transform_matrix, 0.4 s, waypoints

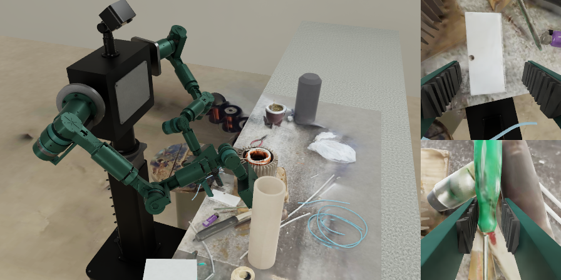R 604 -105 50, 46 17 -87, 29 -96 -3, 24. L 401 -75 50, 47 -10 -88, -21 -98 0, 66. Camera 787 -1179 1086, -28 77 -56, 94 34 0
right matrix: 0.836 0.292 0.464 0.604 0.240 -0.956 0.169 -0.105 0.493 -0.030 -0.870 0.050; gripper: 0.024
left matrix: 0.858 -0.210 0.469 0.401 -0.185 -0.978 -0.099 -0.075 0.479 -0.002 -0.878 0.050; gripper: 0.066

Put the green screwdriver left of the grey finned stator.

right matrix: 0.759 0.529 0.381 0.590 0.452 -0.848 0.277 -0.125 0.469 -0.038 -0.882 0.089; gripper: 0.000
left matrix: 0.676 -0.606 0.420 0.393 -0.525 -0.795 -0.303 -0.088 0.518 -0.015 -0.855 0.116; gripper: 0.055
